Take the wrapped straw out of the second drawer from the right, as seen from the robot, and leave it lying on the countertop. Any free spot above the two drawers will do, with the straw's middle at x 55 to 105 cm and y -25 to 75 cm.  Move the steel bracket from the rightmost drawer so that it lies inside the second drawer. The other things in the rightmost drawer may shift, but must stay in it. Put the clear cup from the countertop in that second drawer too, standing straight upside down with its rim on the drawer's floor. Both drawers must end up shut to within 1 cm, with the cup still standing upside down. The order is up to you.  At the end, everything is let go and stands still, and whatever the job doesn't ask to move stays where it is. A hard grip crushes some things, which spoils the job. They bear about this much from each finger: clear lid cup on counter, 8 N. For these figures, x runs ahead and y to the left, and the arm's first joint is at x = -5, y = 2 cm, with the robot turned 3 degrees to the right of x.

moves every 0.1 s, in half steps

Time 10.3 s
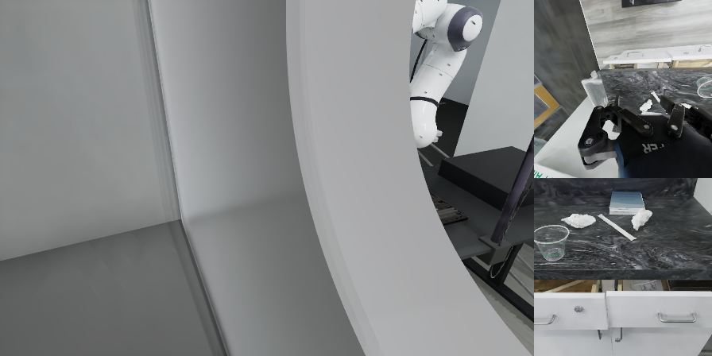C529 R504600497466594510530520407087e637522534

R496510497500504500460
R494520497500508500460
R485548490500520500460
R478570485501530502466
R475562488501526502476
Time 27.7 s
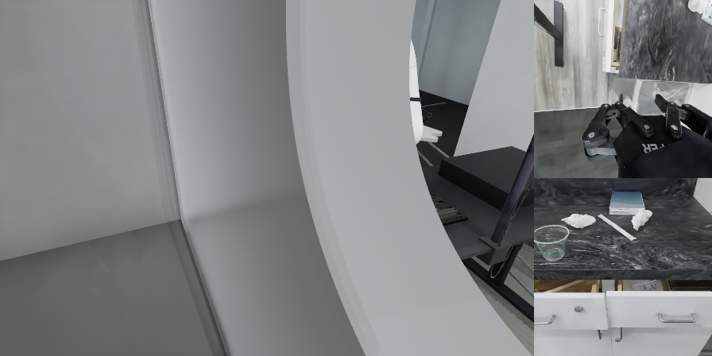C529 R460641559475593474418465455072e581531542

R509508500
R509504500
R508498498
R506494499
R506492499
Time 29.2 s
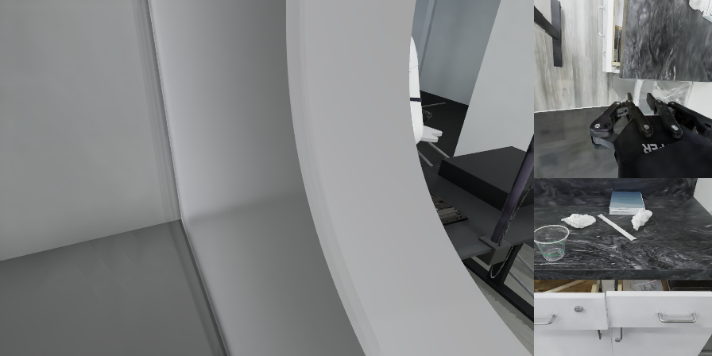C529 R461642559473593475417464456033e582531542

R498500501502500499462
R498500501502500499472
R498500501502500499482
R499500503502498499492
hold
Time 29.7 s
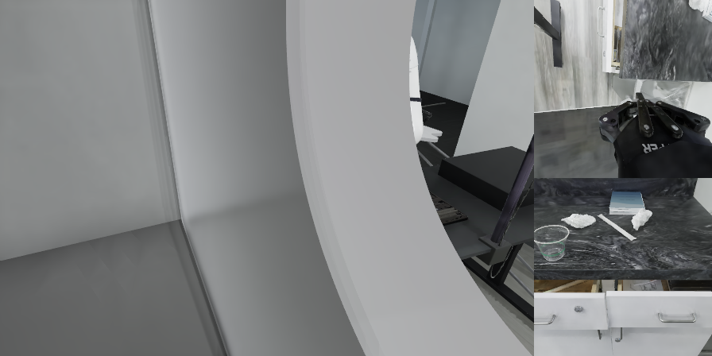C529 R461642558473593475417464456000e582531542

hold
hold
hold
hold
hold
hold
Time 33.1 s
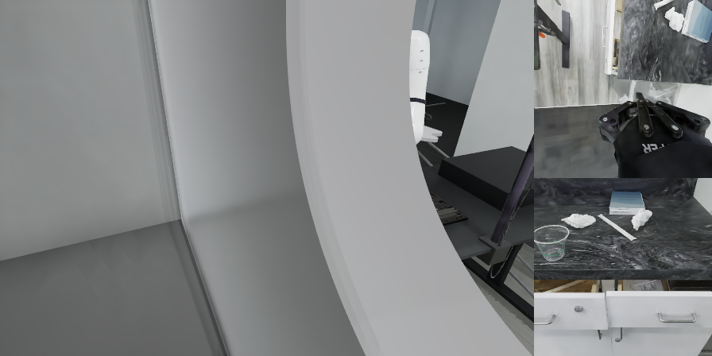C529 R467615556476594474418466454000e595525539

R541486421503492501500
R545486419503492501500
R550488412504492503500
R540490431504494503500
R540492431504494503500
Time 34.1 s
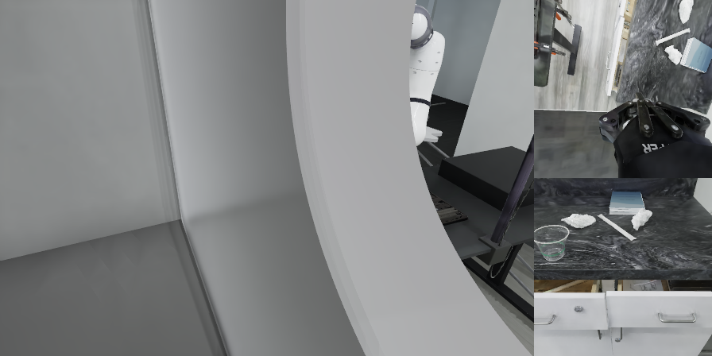C529 R480614528483595473423470444000e607521532

R539498420506494506500
R529496436504496507500
R528502435504496507500
R529510432504496507500
R526514431504496507500
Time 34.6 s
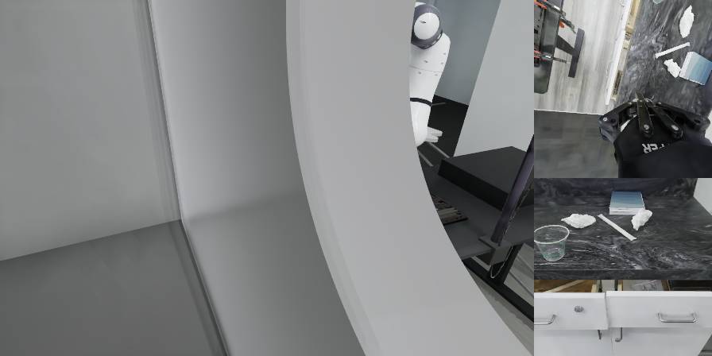C529 R486616515485595473425472440000e611520530

R521532430504496507500
R514546433504496507500
R507548446502498508500
R498560454501500506500
R490568460501502506500
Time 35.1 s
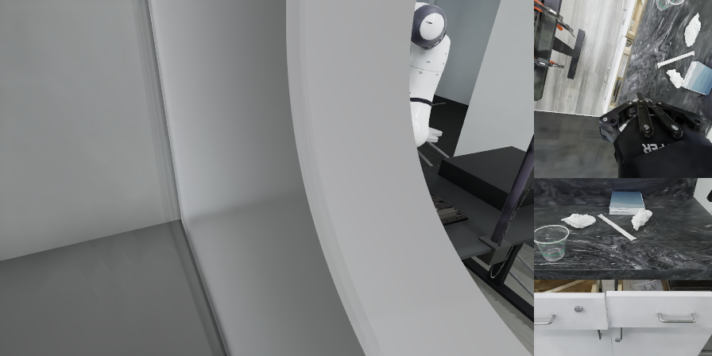C529 R489625504486596475427473438000e611521528

R484568463499502507500
R482566467498502505500
R482556471498502505500
R481544474497502506500
R480534476497502506500
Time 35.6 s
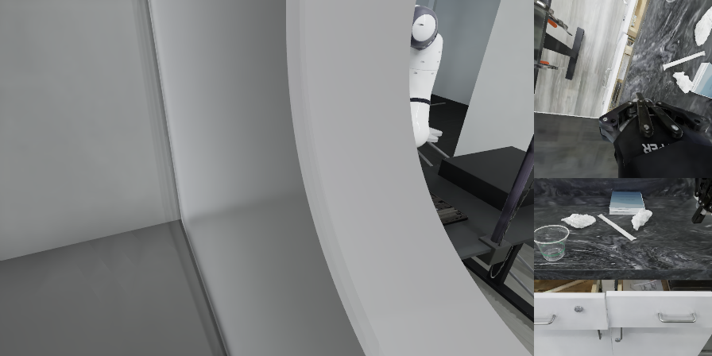C529 R488636500486596476427474437000e604522528

R485520481497502506500
R486516483497502506500
R484512484497502506500
R484514484498502508500
R484516484497504506500
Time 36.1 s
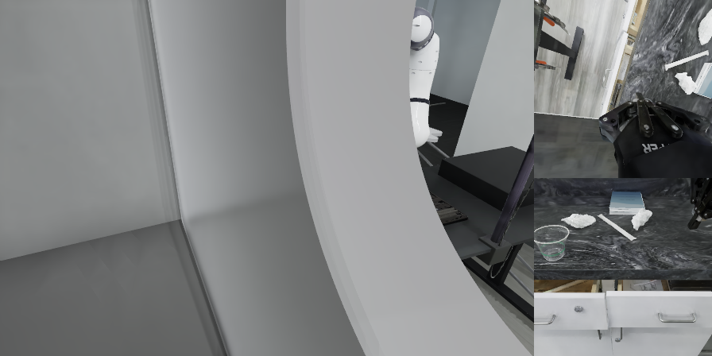C529 R487640499486596476427474437000e602522528

R486514483497504506500
R487512484497502506500
R487512484497502506500
R488506486497502506500
R488504486495502507500
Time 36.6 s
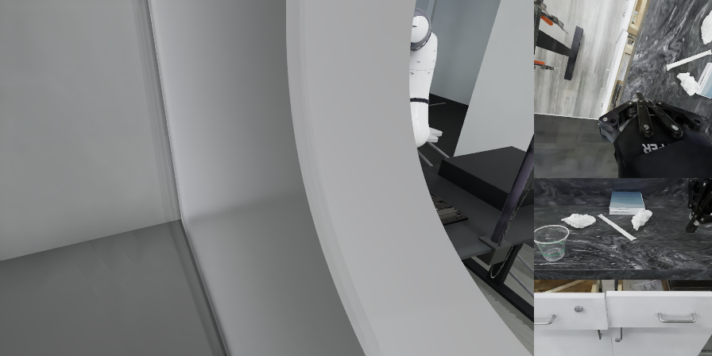C529 R487642499487596476427474437000e600523528

R488500486496502509500
R489498488498502508500
R489498488498502508500
R492498489497502506500
R494500489497500506500
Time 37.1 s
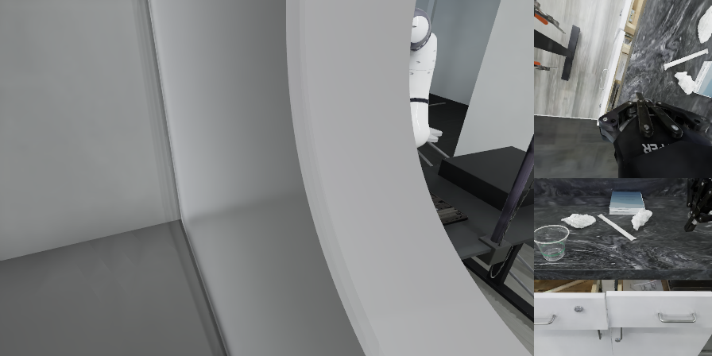C529 R486642497484596475426472438000e599523528

R497500495
hold
hold
hold
R501498502500500500540
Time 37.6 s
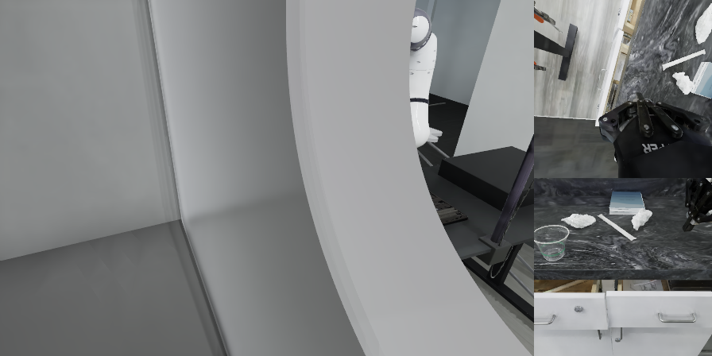C529 R485642497483595474427470438002e600523527

R501498502500500500540
R501498502500500500540
R501498502500500500540
R501498502500500500540
R501498502502500499538
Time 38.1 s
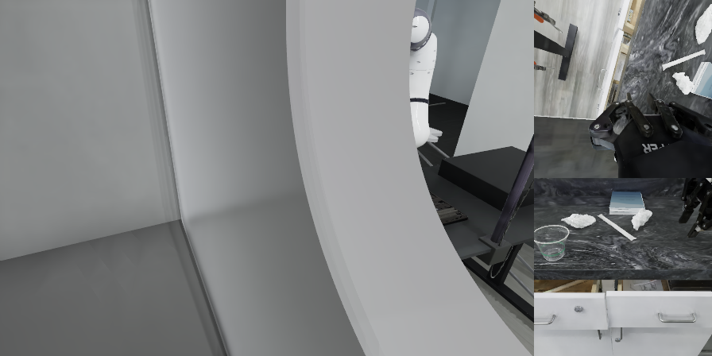C529 R485642497483595474427470438046e600523527

R501498502502500499529
R501498502502500499520
R501498502502500499510
hold
hold
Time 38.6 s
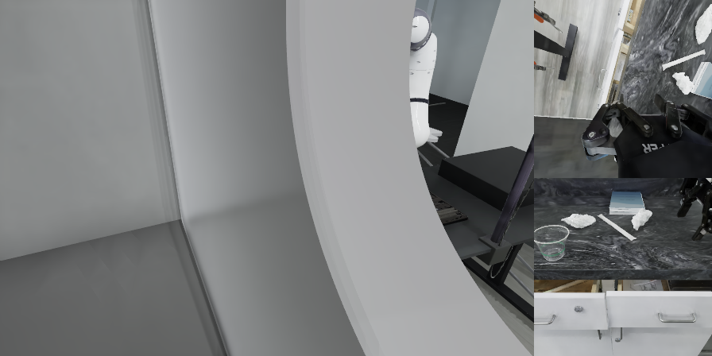C529 R485642497483595474427470438070e600523527

hold
hold
hold
hold
hold
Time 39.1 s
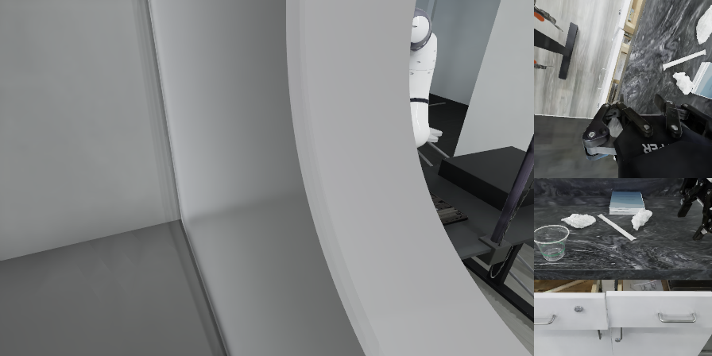C529 R485642497482595475428470438070e600523527

hold
R503490501
R503482501
R507454508
R509430513
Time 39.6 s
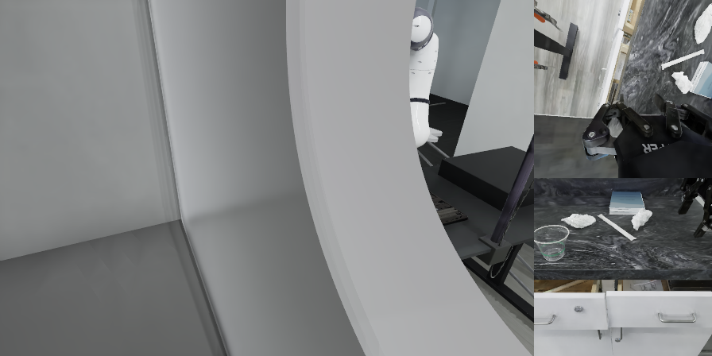C529 R486639497482595475427471438070e602522527

R513398529
R517378543
R524374565
R527376579
R527406588
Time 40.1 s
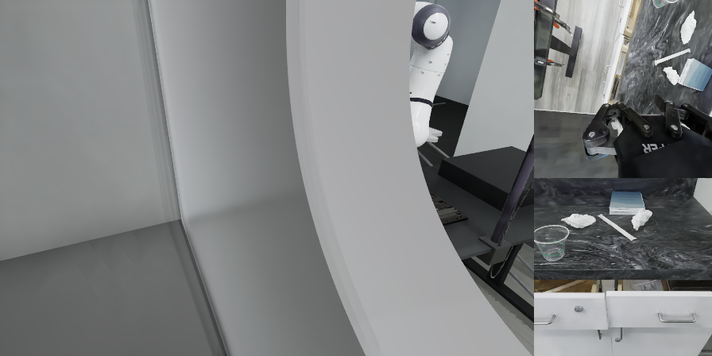C529 R489618507482595476426471439070e615520528

R522434591497496499500
R516460584497494499500
R512480585496492497500
R508492587496492497500
R506496590497490499500
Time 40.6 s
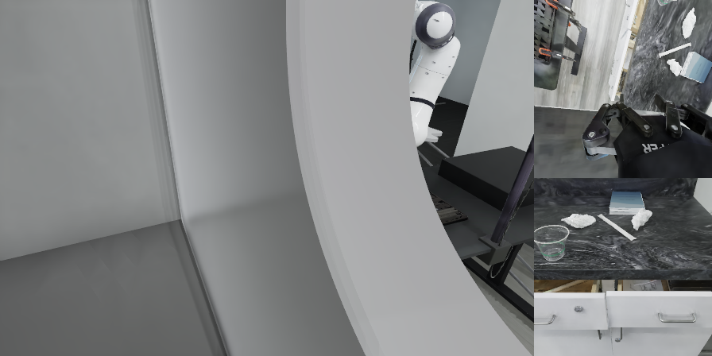C529 R493610524483595475426471440070e621520530

R500498568497492499500
R501498570497492499500
R501498572499490498500
R501500586499490498500
R497500570497492499500
